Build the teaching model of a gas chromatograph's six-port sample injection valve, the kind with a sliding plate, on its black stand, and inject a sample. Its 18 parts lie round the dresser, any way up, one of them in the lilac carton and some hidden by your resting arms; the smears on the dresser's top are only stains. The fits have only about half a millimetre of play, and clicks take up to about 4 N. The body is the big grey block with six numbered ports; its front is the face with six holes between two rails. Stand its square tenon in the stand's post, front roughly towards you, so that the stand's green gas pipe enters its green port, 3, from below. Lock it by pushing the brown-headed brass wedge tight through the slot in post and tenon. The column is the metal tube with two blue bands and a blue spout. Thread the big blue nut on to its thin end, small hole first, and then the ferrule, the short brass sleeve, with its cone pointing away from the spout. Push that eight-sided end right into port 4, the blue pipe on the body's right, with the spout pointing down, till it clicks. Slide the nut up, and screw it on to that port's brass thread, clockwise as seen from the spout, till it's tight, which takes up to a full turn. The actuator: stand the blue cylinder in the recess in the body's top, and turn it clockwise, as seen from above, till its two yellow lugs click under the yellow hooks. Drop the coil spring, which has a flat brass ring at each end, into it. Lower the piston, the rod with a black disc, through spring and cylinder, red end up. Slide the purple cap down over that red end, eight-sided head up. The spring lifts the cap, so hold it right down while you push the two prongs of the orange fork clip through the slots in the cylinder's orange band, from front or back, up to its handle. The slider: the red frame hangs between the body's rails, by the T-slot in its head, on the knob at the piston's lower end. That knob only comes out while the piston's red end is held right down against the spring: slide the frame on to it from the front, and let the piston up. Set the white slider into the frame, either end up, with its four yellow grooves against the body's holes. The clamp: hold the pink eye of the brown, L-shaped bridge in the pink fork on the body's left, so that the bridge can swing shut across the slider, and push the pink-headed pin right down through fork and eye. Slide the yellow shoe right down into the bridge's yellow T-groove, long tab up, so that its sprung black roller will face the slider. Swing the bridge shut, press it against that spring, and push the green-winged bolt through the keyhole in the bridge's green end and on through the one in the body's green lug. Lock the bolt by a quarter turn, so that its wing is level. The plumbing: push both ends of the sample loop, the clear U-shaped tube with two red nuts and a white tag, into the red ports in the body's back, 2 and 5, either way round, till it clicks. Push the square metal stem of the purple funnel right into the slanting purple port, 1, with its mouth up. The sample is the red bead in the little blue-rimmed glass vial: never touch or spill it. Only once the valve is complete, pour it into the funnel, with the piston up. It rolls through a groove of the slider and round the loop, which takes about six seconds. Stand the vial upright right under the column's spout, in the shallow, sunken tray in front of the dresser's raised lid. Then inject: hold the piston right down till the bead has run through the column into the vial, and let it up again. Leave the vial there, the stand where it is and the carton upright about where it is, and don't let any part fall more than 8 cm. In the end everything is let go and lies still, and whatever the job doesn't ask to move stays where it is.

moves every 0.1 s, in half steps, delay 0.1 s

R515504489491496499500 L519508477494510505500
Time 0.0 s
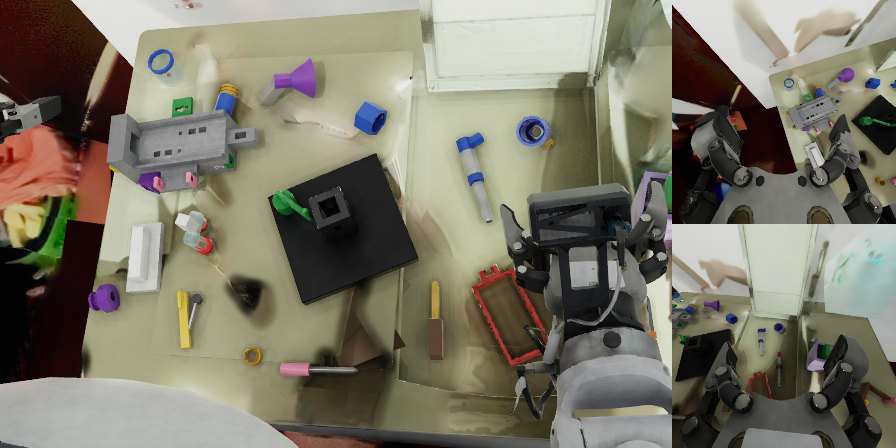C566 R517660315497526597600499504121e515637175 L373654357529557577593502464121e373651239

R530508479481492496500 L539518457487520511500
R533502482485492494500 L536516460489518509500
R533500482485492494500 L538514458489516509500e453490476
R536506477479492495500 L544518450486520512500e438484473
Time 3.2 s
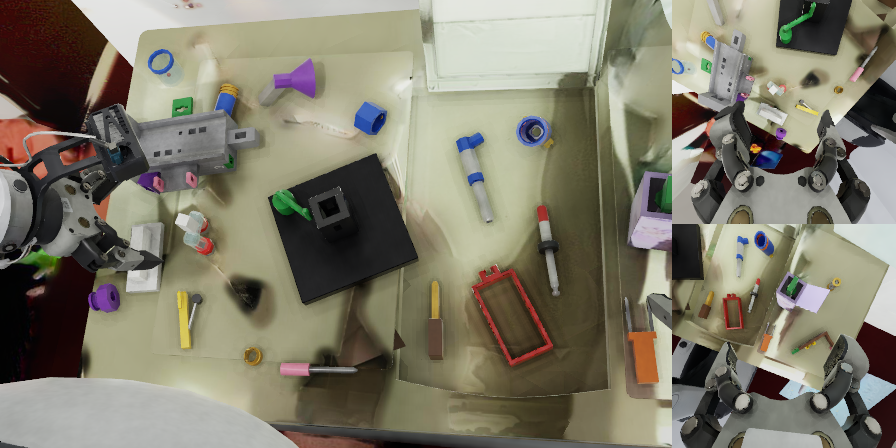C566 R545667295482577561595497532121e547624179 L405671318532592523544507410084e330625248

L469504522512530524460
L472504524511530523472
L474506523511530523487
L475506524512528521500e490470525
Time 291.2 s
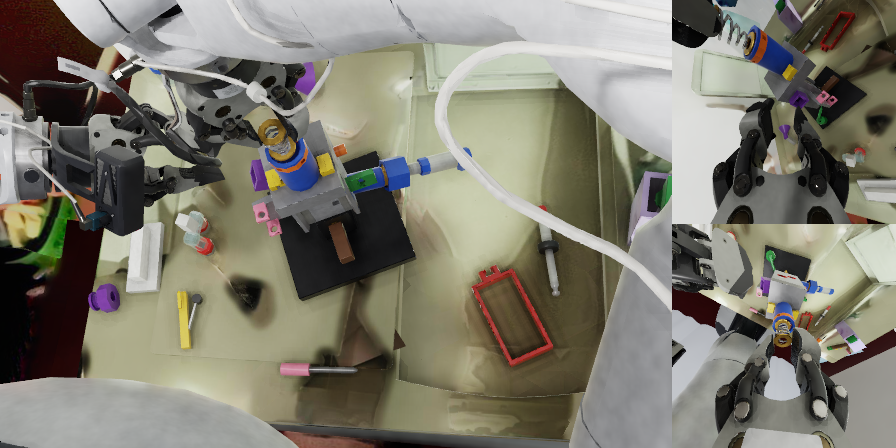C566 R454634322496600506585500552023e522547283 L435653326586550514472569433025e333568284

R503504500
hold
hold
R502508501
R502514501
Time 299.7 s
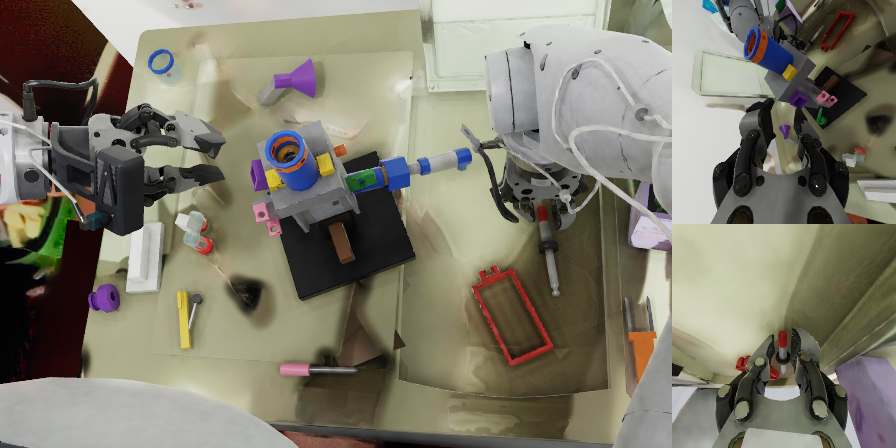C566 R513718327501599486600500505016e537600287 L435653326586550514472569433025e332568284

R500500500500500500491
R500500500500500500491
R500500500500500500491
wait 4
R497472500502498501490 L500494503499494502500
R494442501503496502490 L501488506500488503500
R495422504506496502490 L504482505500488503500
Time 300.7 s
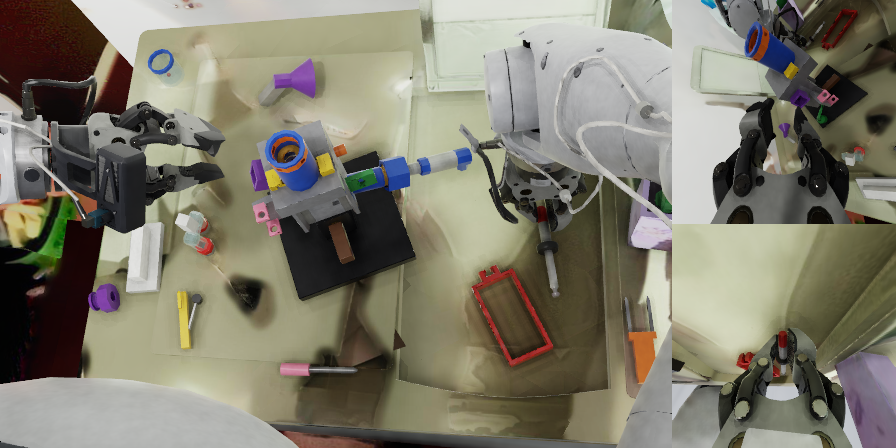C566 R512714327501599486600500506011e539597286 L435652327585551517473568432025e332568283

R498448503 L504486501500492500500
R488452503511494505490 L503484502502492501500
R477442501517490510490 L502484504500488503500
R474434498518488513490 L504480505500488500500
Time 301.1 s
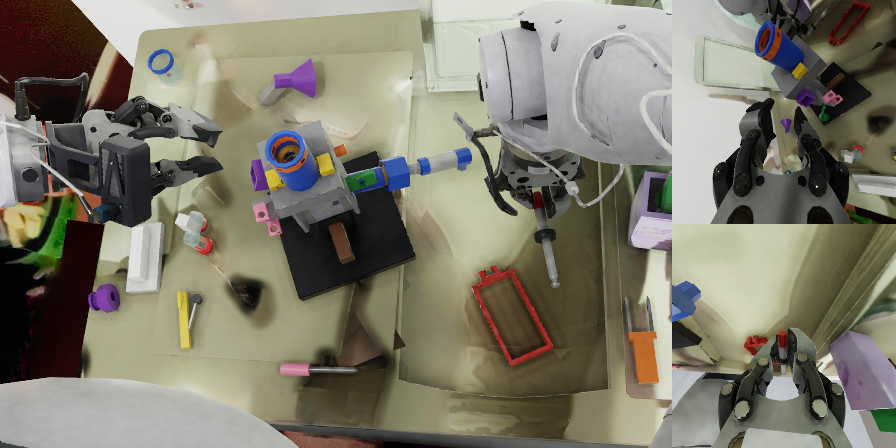C566 R510703327499600493599502510011e545589284 L436650328582552524477568430025e331567281

R476432500521488512490 L505480504500486500500
R474430501521488512490 L504480505500486503500
R474432501519488511490 L505480504500488503500
R474432501519488511490e542478459 L504480505502488501500
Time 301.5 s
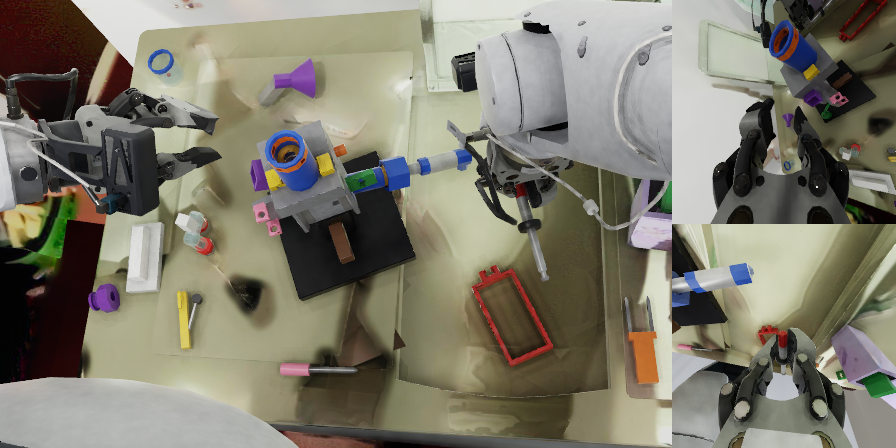C566 R505690327490599506598508520011e554580277 L436646329578554532483567428025e329566279

R473430500521488512490e543482454 L505478504502486501500
R474432498519490514490 L505480504502486501500
R476432500519488511490 L506482502502490501500
R474430501521486512490 L503488502500494500500
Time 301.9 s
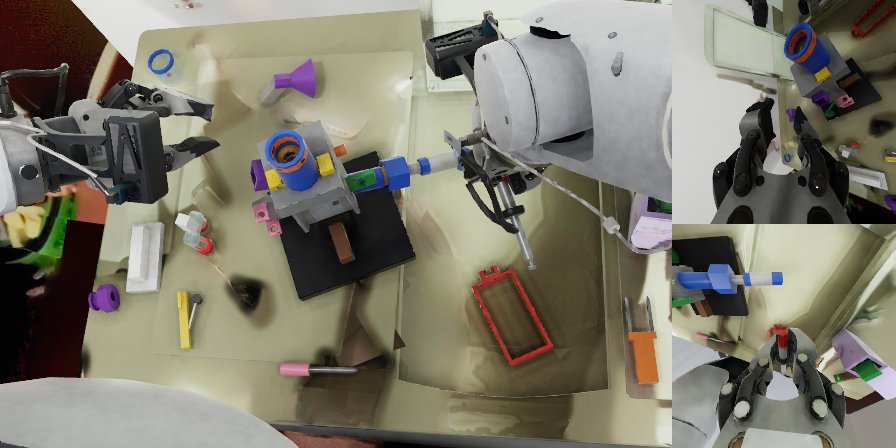C566 R500678327481597518595513530011e561576269 L436643331574555540489568427025e329565278

R473432503521488512490 L503488502500494500500e495506496
R476432500519490511490 L502494501
R473428500521488512490 L502498497
R474432501521488512490
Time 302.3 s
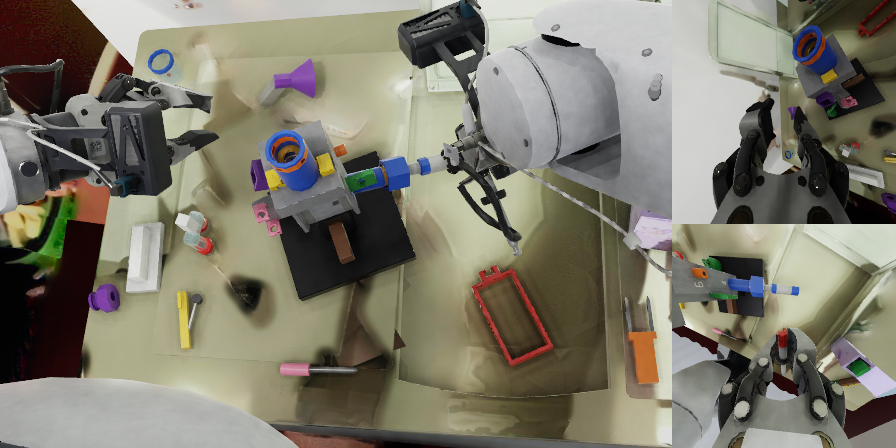C566 R494664326471591529590516540011e566573261 L437641331572555542491568427025e329565278

R474432501521488512490
R473430500521488512490
R476432500519488511490
R476432500520488510490
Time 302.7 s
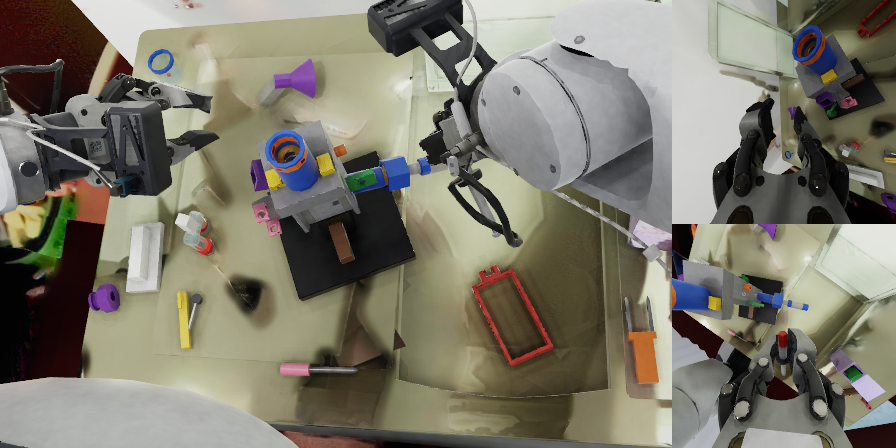C566 R489651326460584538584517551011e570572254 L437641331572555542491568427025e328565278

R474430501522488511490
R474432501521488512490e515514469
R476432500521488512490e515516469
R474432498521488512490
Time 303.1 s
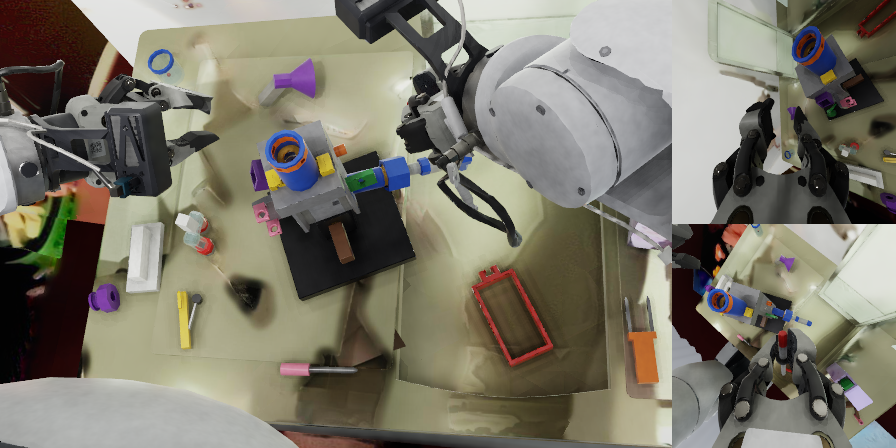C566 R484638326450574545578515561011e573573248 L437641331572555542491568427025e328565278

R476434500519488511490
R474434498521488512490
R471432499524488515490
R477446498519490511490
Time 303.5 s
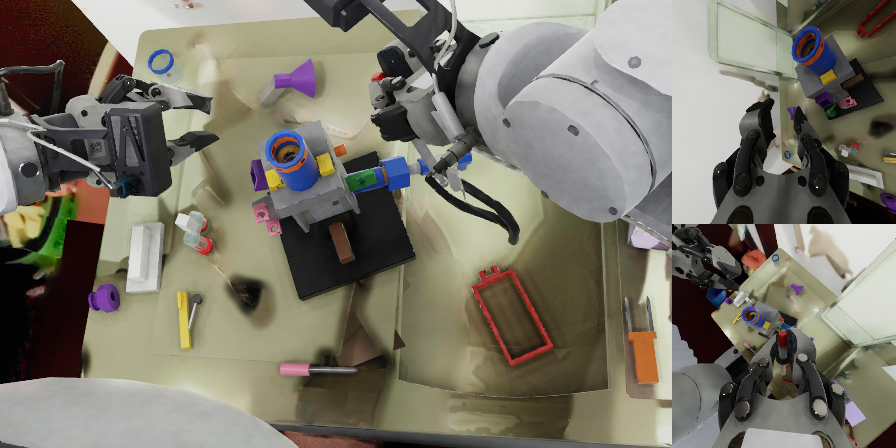C566 R478625326440562550571513570011e575575243 L437641331572555542491568427025e328565278

R472450497519490514490
R462446495525486520490
R459458492525486523490
R459472492525486523490
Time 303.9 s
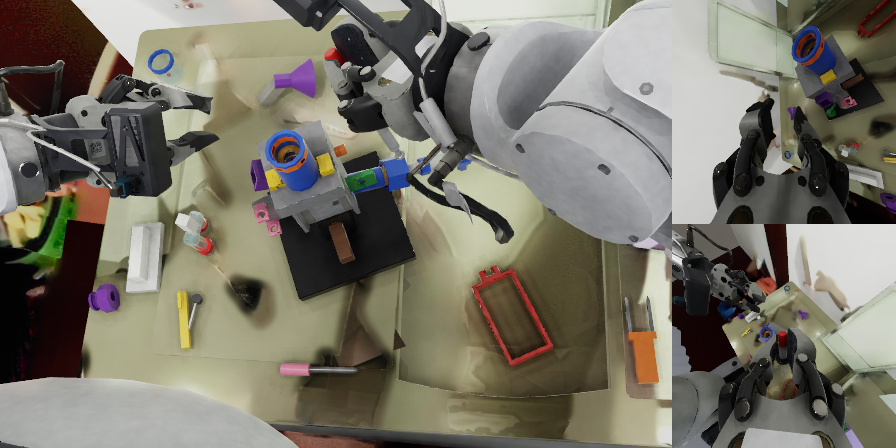C566 R471614325428545553563509578011e575576241 L437641331572555542491568427025e328565278

R457486488522488524490
R457496488521488525490
R458502487520488524490
R465508490515490521490
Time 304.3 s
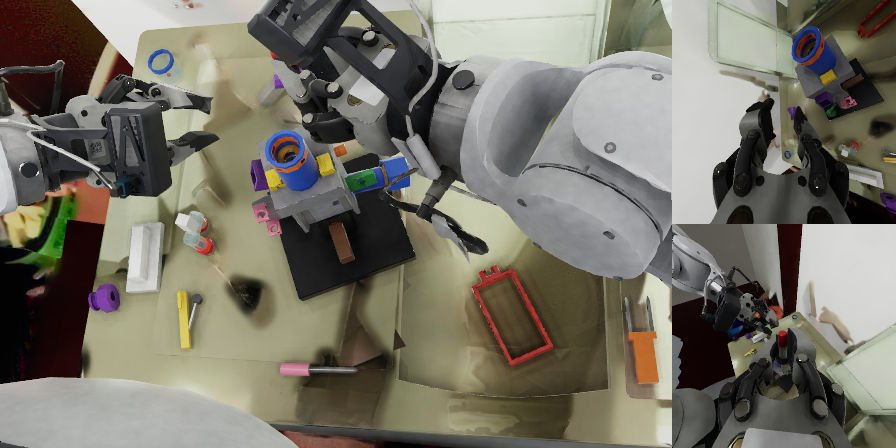C566 R462609324417521552554504584011e575579243 L437641331572555542491568427025e328565278

R471508492511492515490
R479512495507494510490
R485514497505496506490
R487516498505498506490
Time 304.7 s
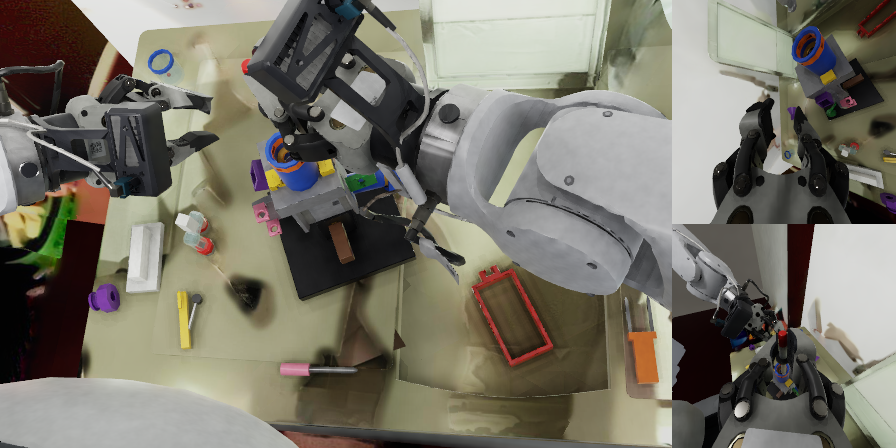C566 R457610322413507549549502587011e574581248 L437641331572555542491568427025e328565278

R487514498505498506490
R490514497504496505490
R490512497504496505490
R493510500
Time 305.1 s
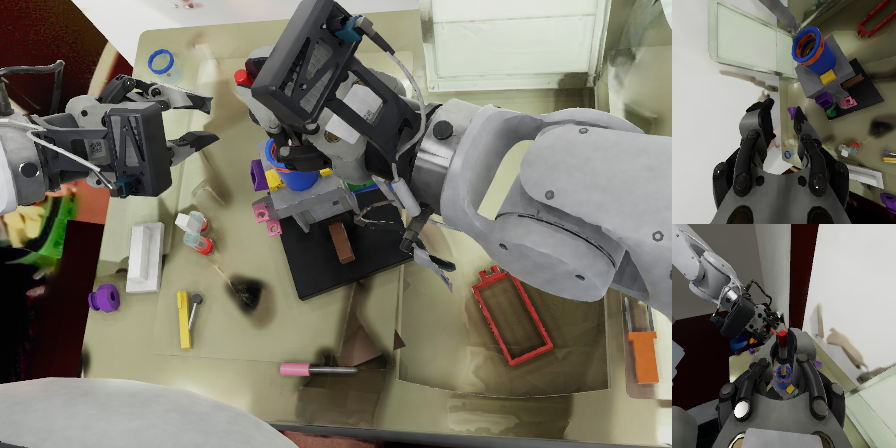C566 R454612322412501547547501588011e572583251 L437641331572555542491568427025e328565278

R496508499
Re500510500
hold
hold
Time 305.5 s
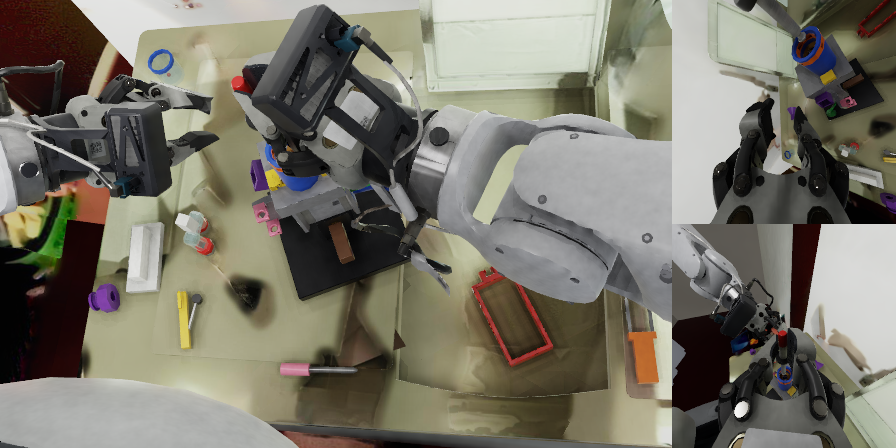C566 R453613322411501547547501589011e572584252 L437641331572555542491568427025e328565278

hold
hold
R500506503502500501490
R500512503
R500516500
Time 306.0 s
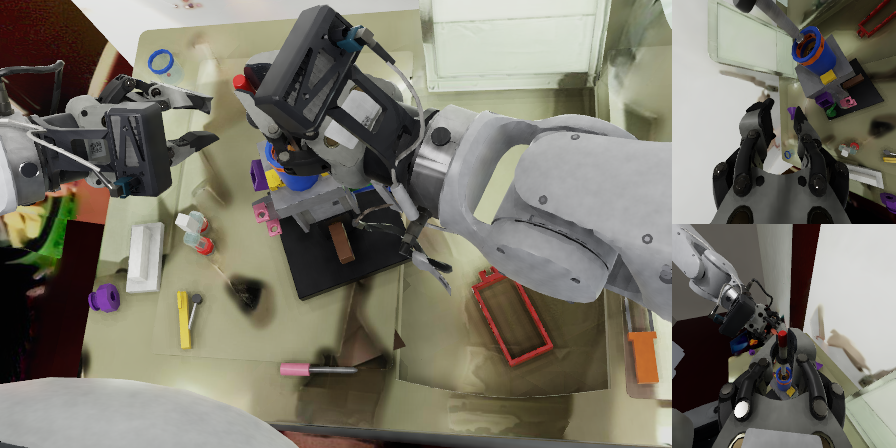C566 R454614322412500547547501588011e572585252 L437641331572555542491568427025e328565278

R500516500
R499516502500500503490
R499516502
R500512500
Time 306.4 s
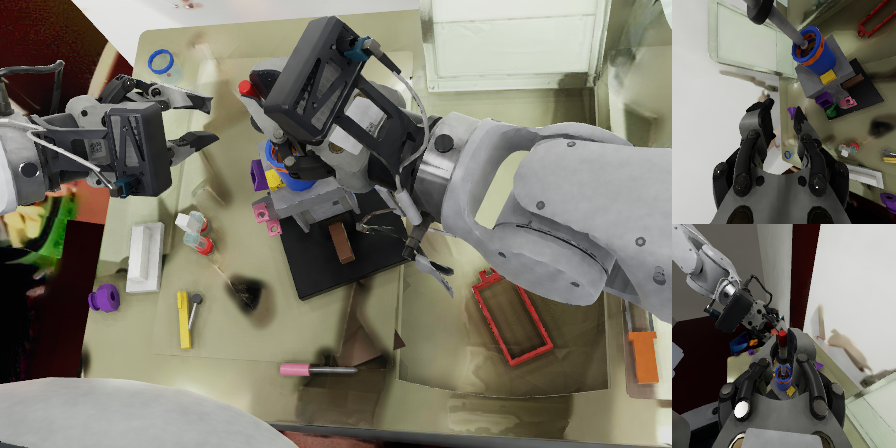C566 R454616322411498547547501589011e572586253 L437641331572555542491568427025e328565278

hold
hold
hold
R500506500
R498512499
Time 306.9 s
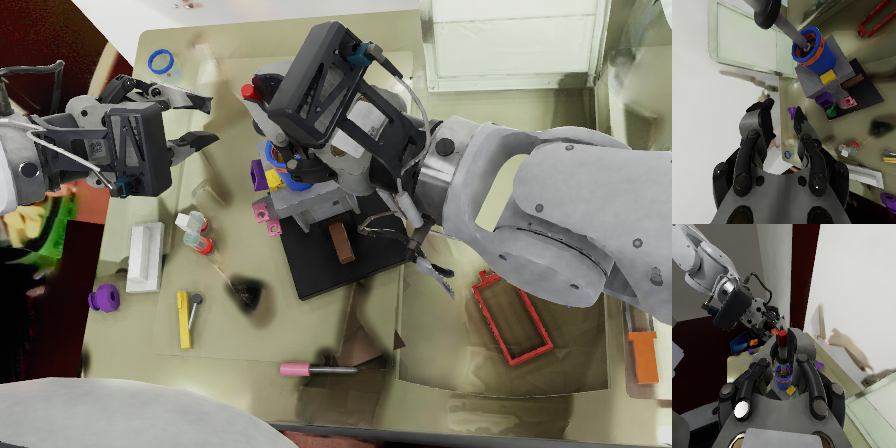C566 R454617322411498547547501589011e571586254 L437641331572555542491568427025e328565278

R498516499
R498514499
R500510503
R499506504
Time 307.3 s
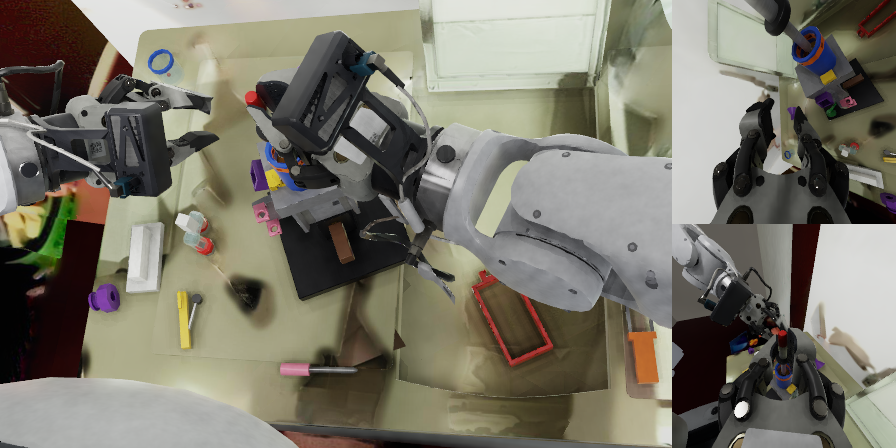C566 R454620322412498547547501588011e571587254 L437641331572555542491568427025e328565278

R502506501
R502504497
R499504494
R496504495
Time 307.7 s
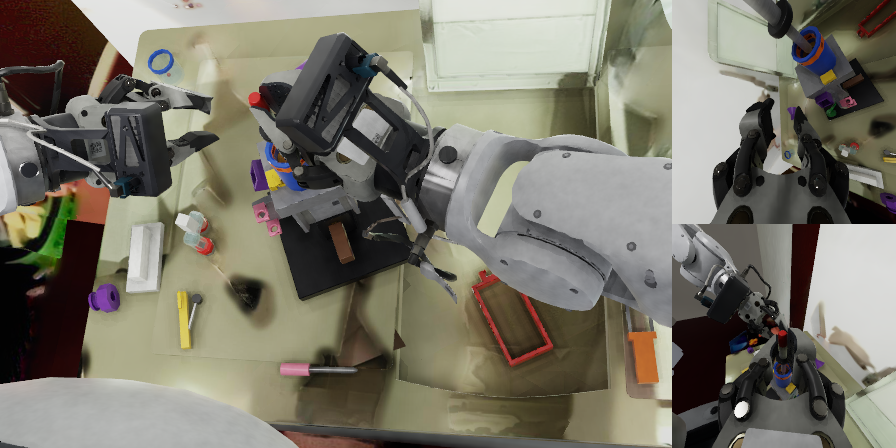C566 R454621322412498547547501588011e571587255 L437641331572555542491568427025e328565278

R495504496
R494504501
R497504500
R502506501
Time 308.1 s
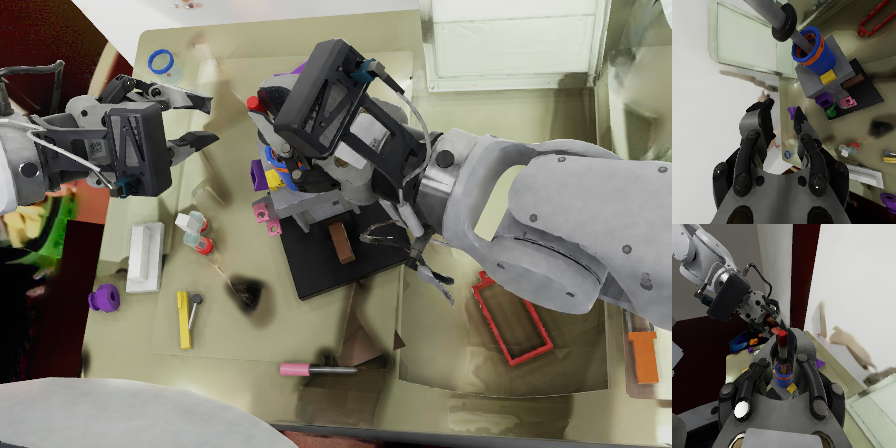C566 R453622322411498546546501589011e570587255 L437641331572555542491568427025e328565278

R502510501
R500514500
R498514499
R498514499
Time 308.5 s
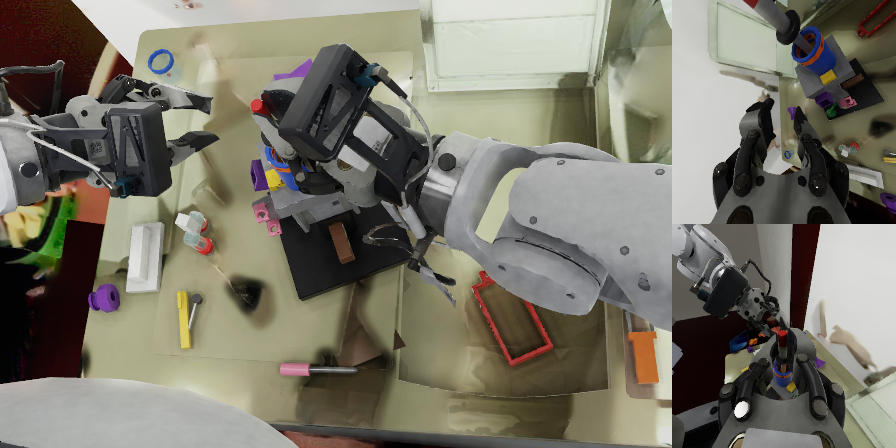C566 R454624322411498547547501589011e570588256 L437641331572555542491568427025e328565278

R500514500
R500514500
R500508500
hold
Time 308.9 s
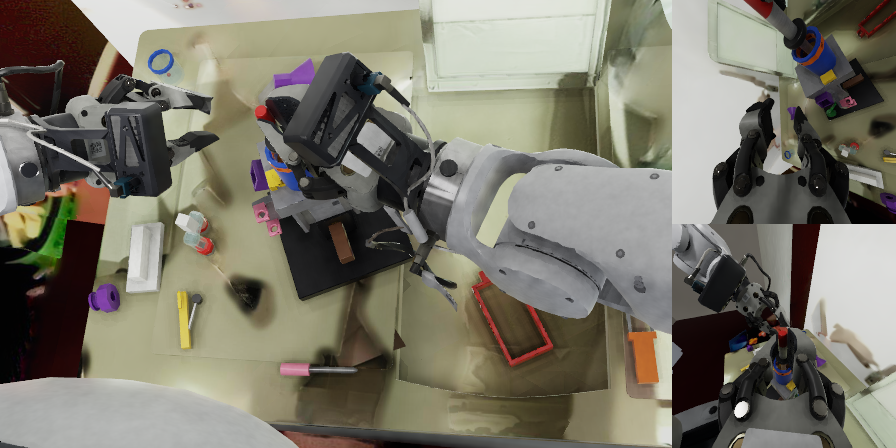C566 R454626322411498547547501589011e570589257 L437641331572555542491568427025e328565278

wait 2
R500502500
R500506500
R500510500
R500512500
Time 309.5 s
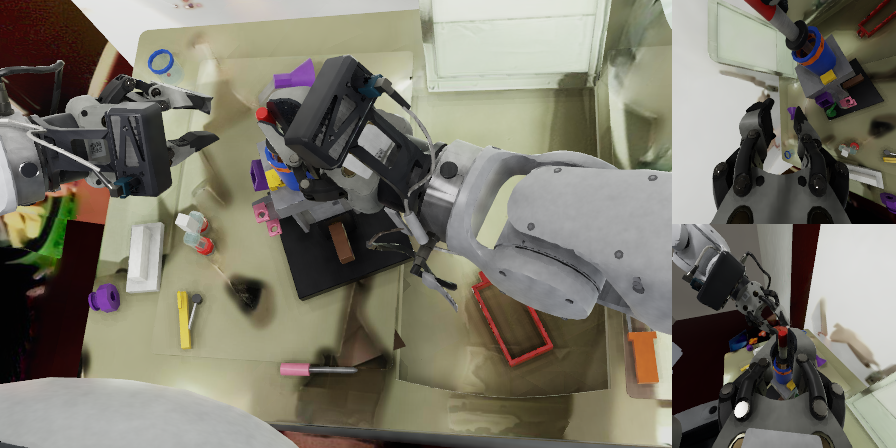C566 R454627322411498547546501589011e570589257 L437641331572555542491568427025e328565278

R499514502
R499514502
R500510500
R500504500
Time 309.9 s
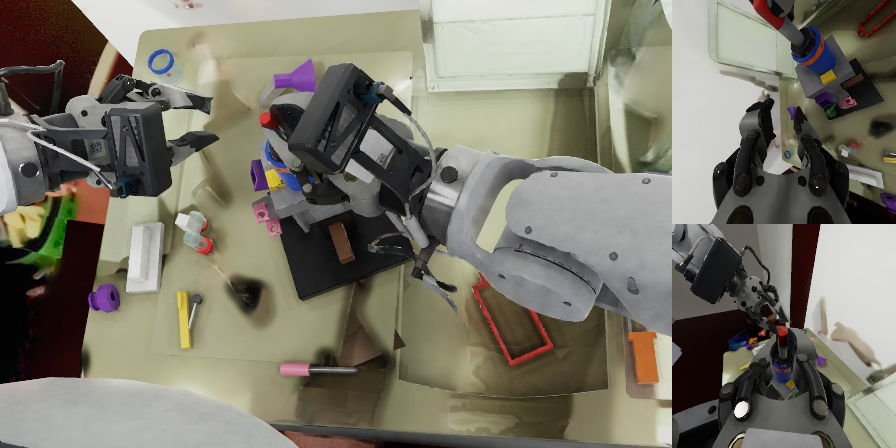C566 R453629322411498547546501589011e569590258 L437641331572555542491568427025e328565278

hold
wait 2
R500506500
R500512500
R500512500
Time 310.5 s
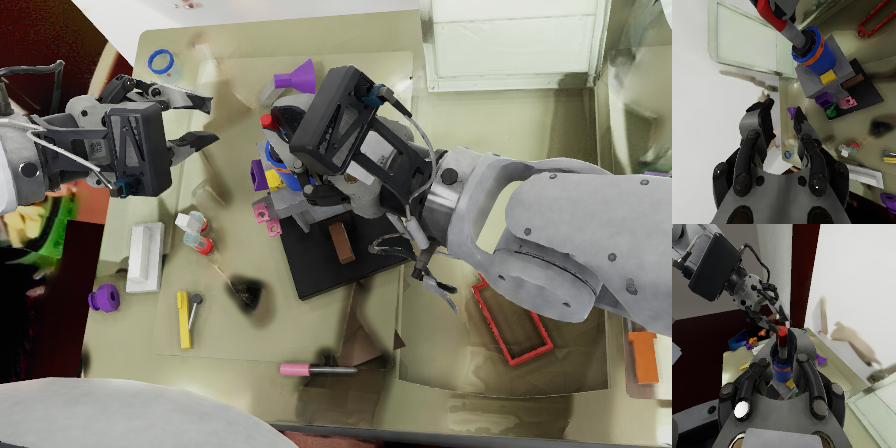C566 R453630322412498547547501588011e569590258 L437641331572555542491568427025e328565278

R500512500
R500514500
R500512500
R500506500
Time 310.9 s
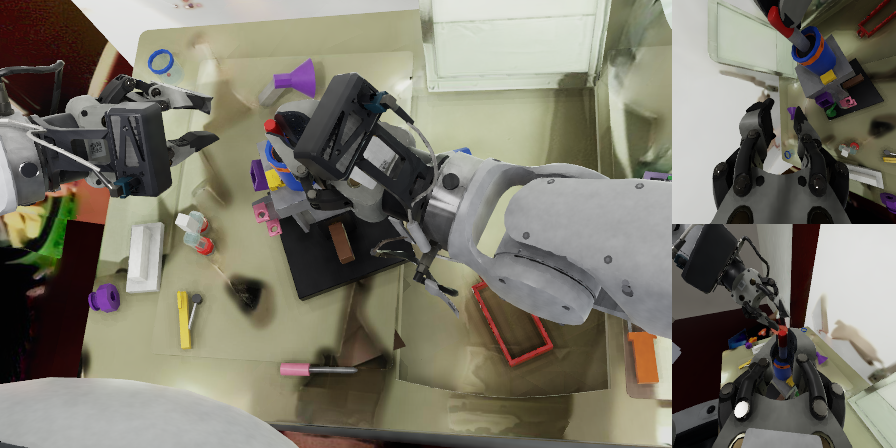C566 R453632322412498547547501589011e568591259 L437641331572555542491568427025e328565278

hold
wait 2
R501500498500500500514
R500500500500500500512
R500500500500500500509
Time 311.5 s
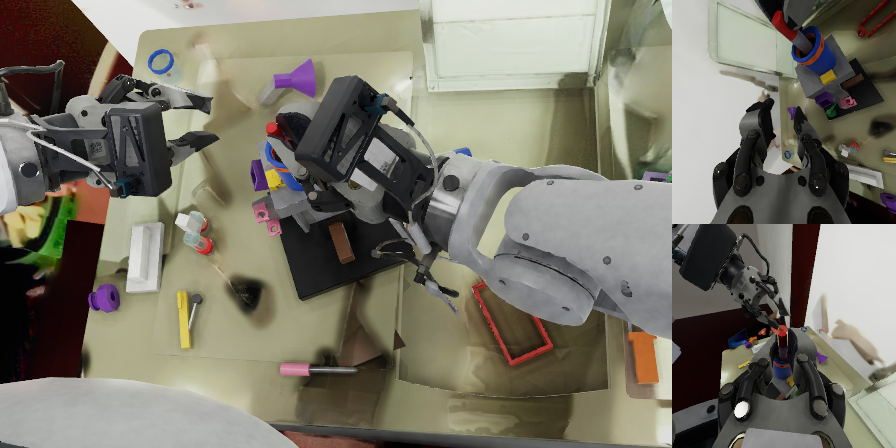C566 R453633322411498546546501589017e568592259 L437641331572555542491568427025e328565278

hold
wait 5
R514500495
R523500489
R525500489
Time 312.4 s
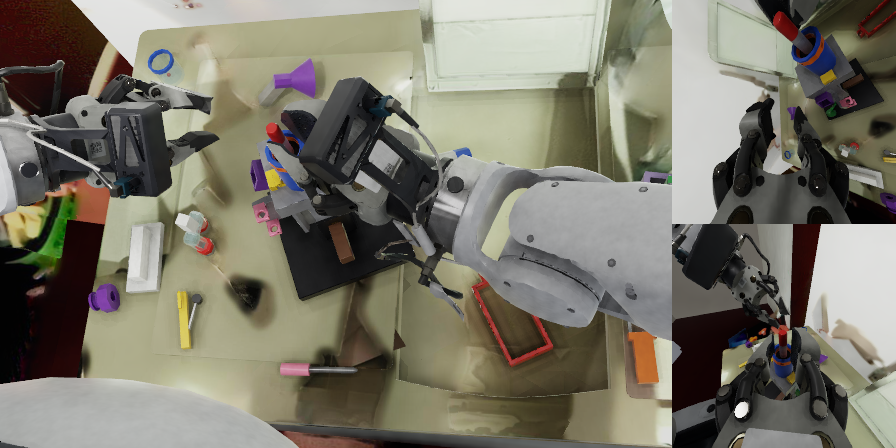C566 R455633322411498546546501589022e569591258 L437641331572555542491568427025e328565278

R520498490
R517498493
R515498493
R515498493
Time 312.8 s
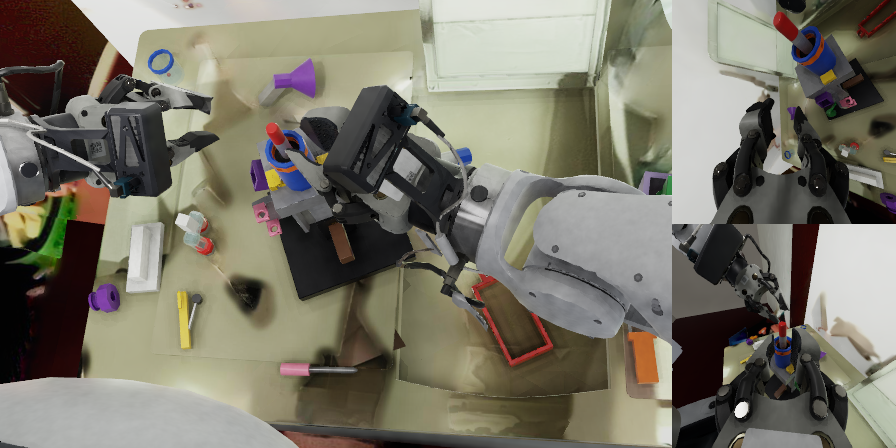C566 R459633320411499546546501589022e571591254 L437641331572555542491568427025e328565278

R513498492
R512498494
R508498496
R504498498
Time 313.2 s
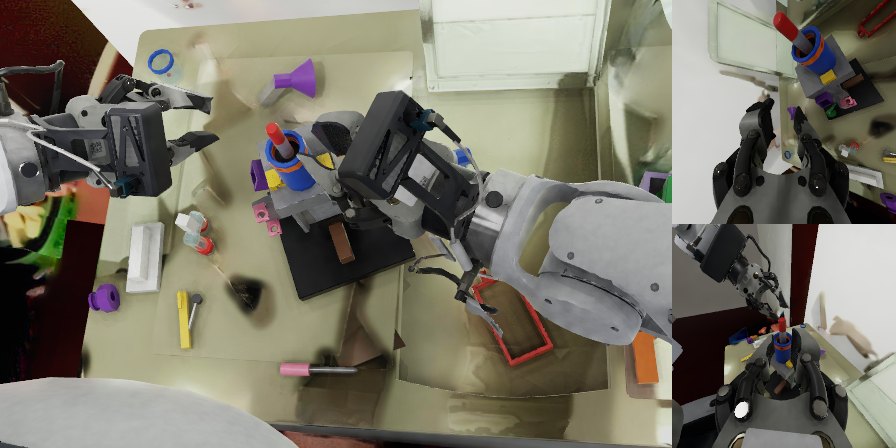C566 R461633319412499547547501588022e572590251 L437641331572555542491568427025e328565278

hold
hold
hold
L489512495501516506531
L477526488503532512531
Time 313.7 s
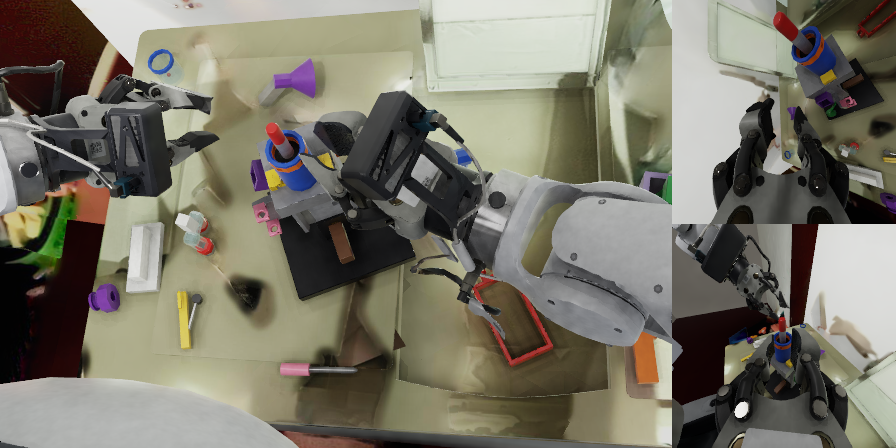C566 R461633318412498547547501588022e572590251 L437642330573555540489568427030e328565278

L465530497504534515520
L466530495504534515500
L468530497505534514500
L469532495504534515500
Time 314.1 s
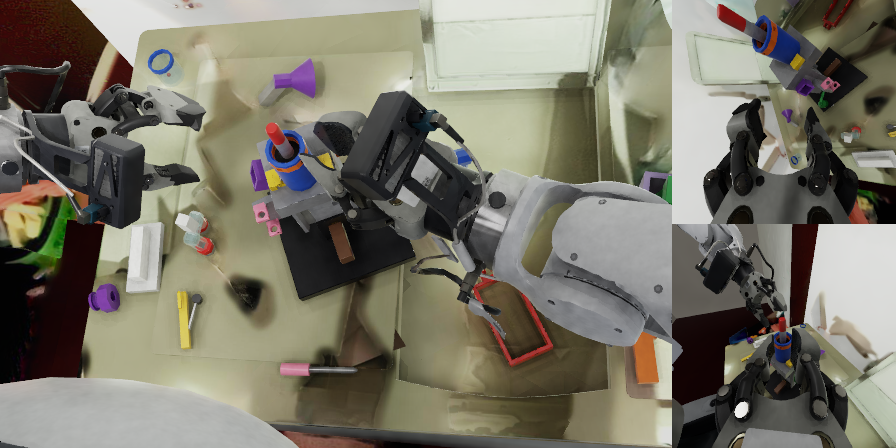C566 R461633318412498547547501589022e572590251 L431648327576562522464567435055e329564277

L469532495504534515500e509502514
L469530495504536515500e511502515
L469532492504536515500
L470532493505536514500
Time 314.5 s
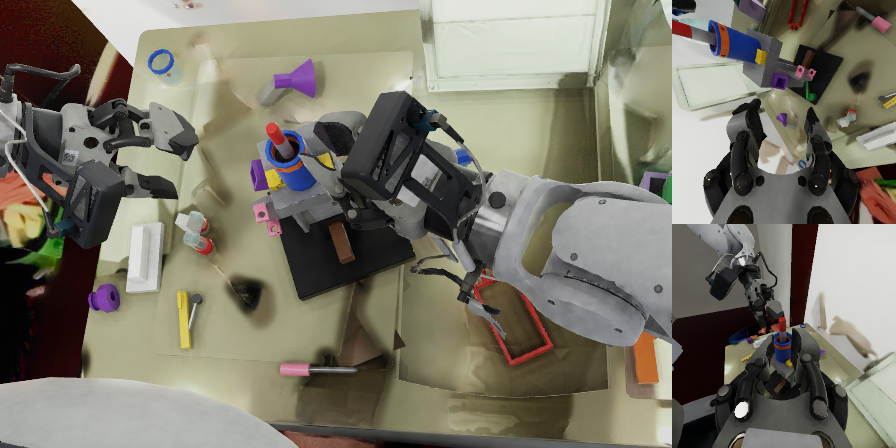C566 R461633318412498547547501589022e572590251 L425654325572569504441564450055e331564281

L470534491504534515500
L467534491504534515500
L470532491504536515500
L469532492504536515500
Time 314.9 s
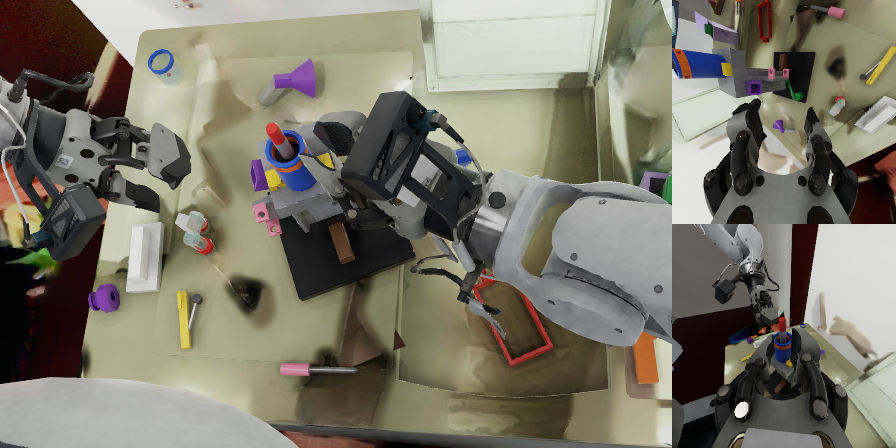C566 R461633318412498547547501589022e572590251 L419660322563576488424558470055e336562286

L470532491504536515500
L467534491503536517500
L468534489503536517500
L468532489504536515500e528508523
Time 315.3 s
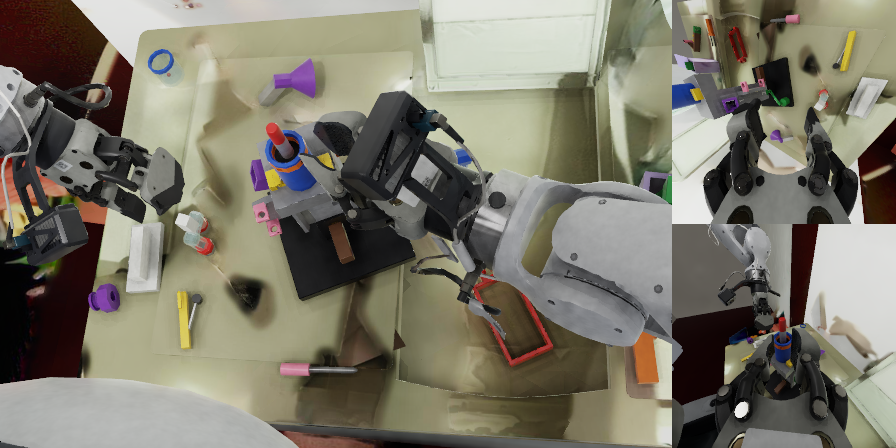C566 R461633318412498547547501589022e572590251 L412667320549583475413549494055e343561291

L468532489504538515500e525510520
L473532490502536514500
L473530490502536514500
L468532489504538515500
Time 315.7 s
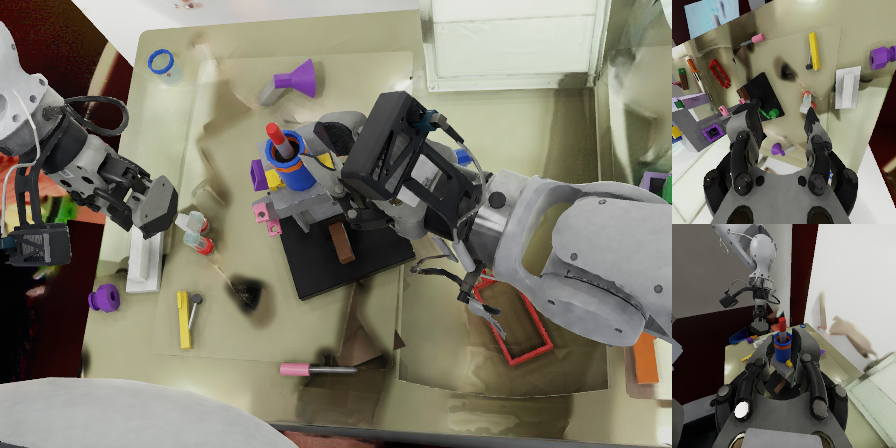C566 R461633318412498547547501589022e572590251 L406673318532588466410540519055e349562296

L468532489504538515500
L469532488504536515500
L469530488504536515500
L469530488501536516500
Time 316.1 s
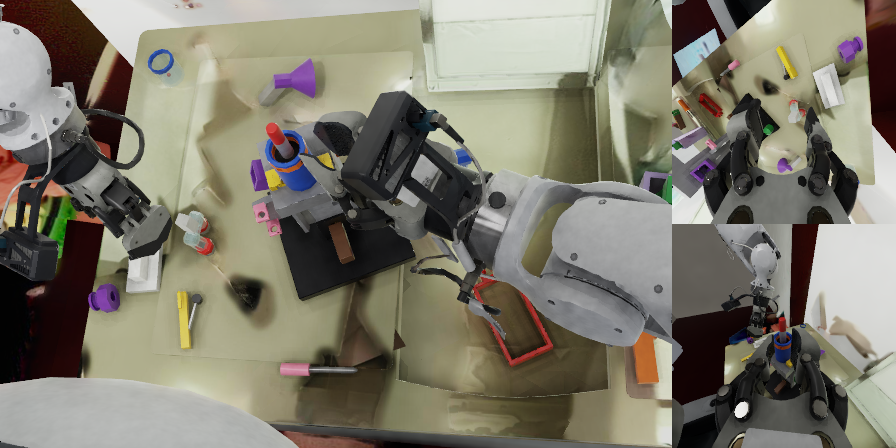C566 R461633318411498547547501589022e572590251 L400680316513592463415529544055e356562300

L469532488501536516500
L468532489504538515500
L469530488504538515500
L471530486501538516500
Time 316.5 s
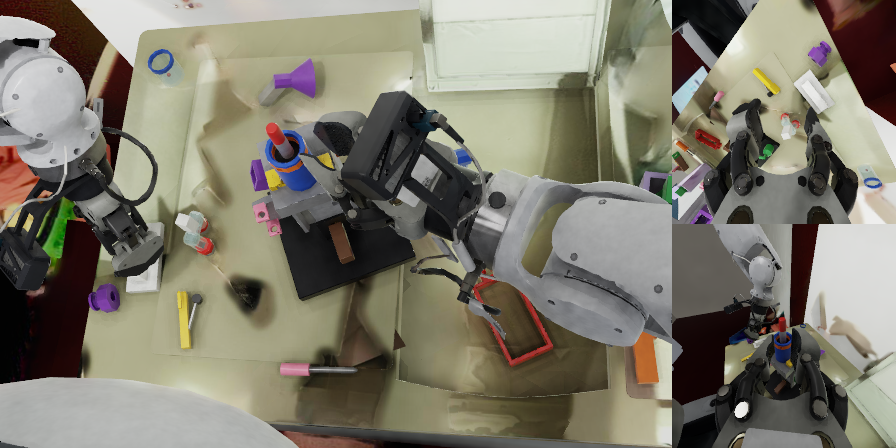C566 R461633318411498547547501589022e572590251 L393686314492593465427519566055e364563303

L471532486501536516500
L471532486502536514500e529516511
L469530485502538514500e532514511
L470530483502538514500
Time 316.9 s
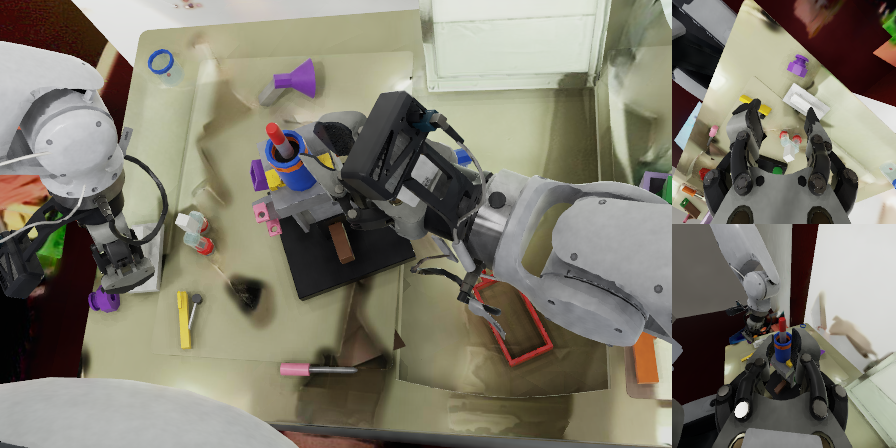C566 R461633318411498547547501589022e572590251 L387692312474592471446511584055e371566306

L481518489500522510500
L484516488501518508500
L481518496503522510500e550502506
L481520489500522510500e560500506
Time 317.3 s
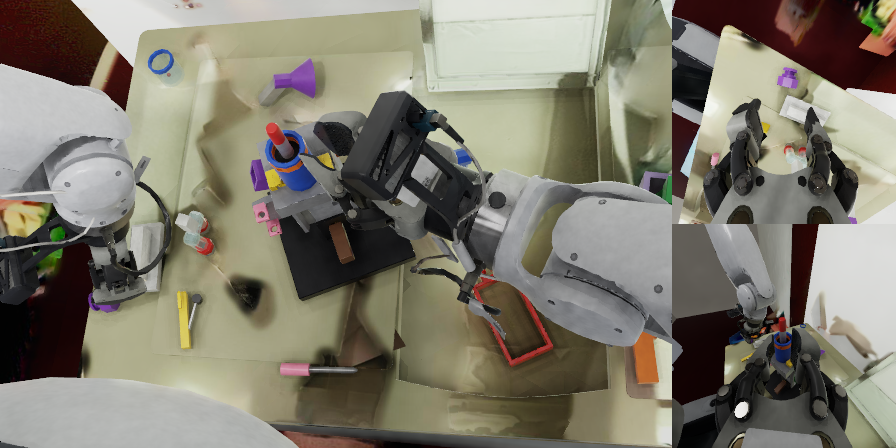C566 R461633318411498547547501589022e572590251 L383696310463590479462506592055e377567307

L486510495500514507500
L488508496501512506500
L488510496501512506500
L487510493501514506500e550500499
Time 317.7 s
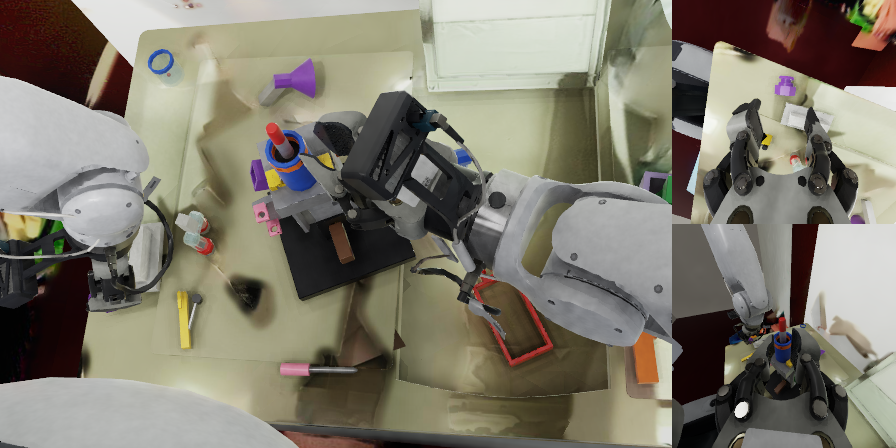C566 R461633318411498547547501589022e572590251 L380699309456589484472504596055e385568307

L489510495501514506500e558498498
L487506498500514507500
L487508498501512506500
L492506497500506503500e528502498
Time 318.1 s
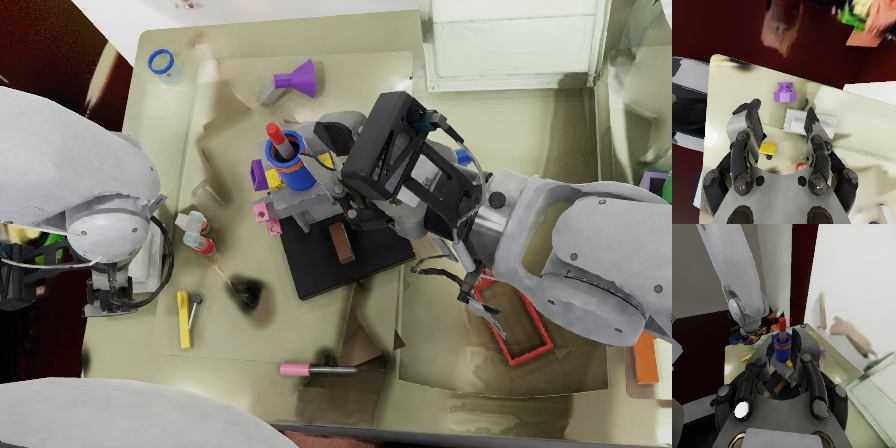C566 R461633318411498547547501589022e572590251 L378701309452587489481502598055e392568307

L497502498e522498496
L498498503
L499498504
hold
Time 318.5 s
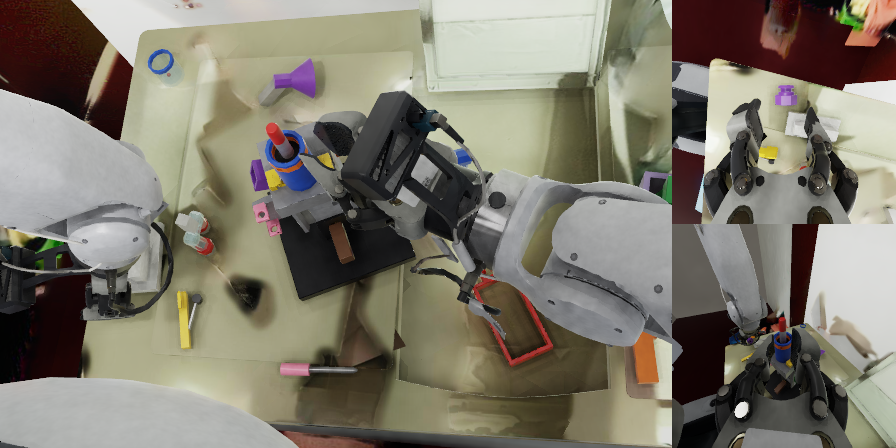C566 R461633318411498547547501589022e572590251 L378701308451587489482502598055e395569307

hold
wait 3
L493510500
L488520499503502500500
L486524495
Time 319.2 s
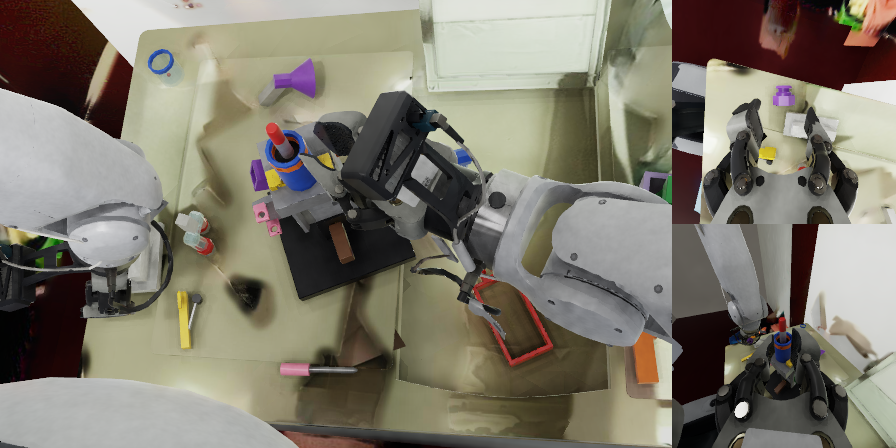C566 R461633318411498547547501589022e572590251 L377702309451587490483501598055e396569307

L492514494e530508497
L494510498e536504494
L490510503
L489512502
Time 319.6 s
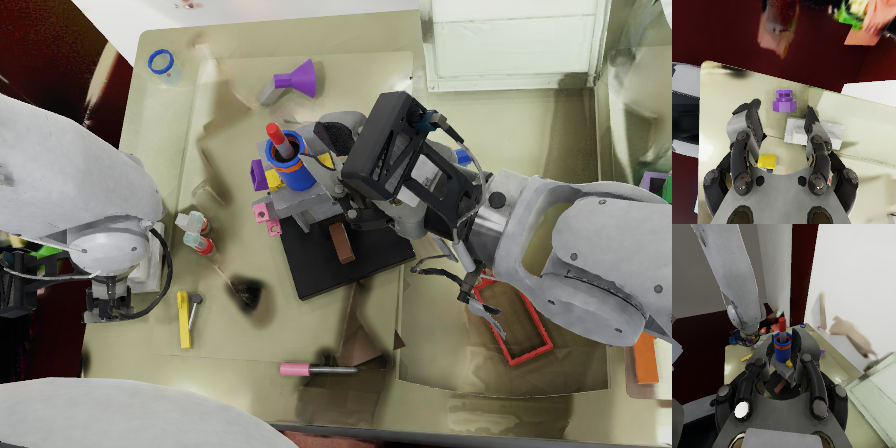C566 R461633318411498547547501589022e572590251 L376705308452587491483501599055e400571307

L492514497
L492514497501500498500e517510497
L494512498e520508497
L494504498
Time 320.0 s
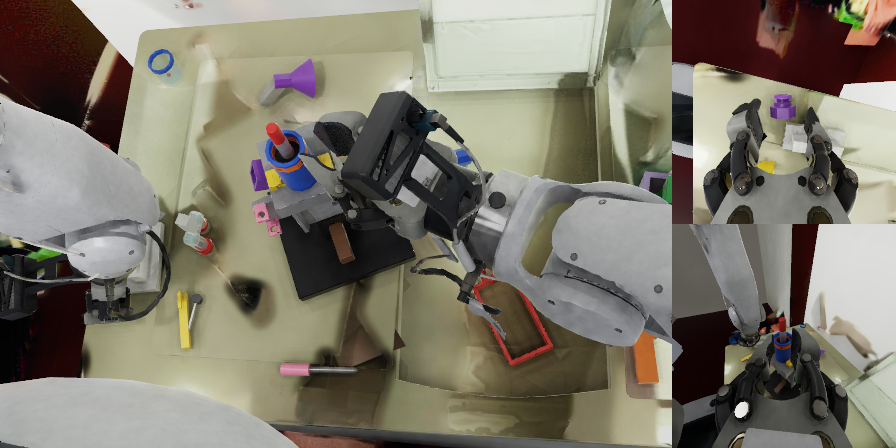C566 R461633318411498547547501589022e572590251 L374708308452587491483500599055e401573307

hold
hold
hold
L501502498500500500460
